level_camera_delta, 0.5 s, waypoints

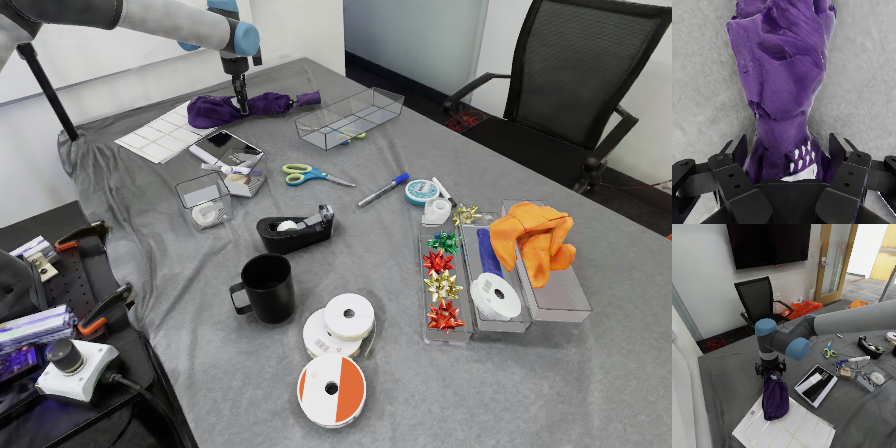R -314 567 1181, 0 100 0, 17 0 -99, 71. Camera 609, -3 68 74, 100 5 0

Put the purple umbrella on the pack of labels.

R500503499499500500514
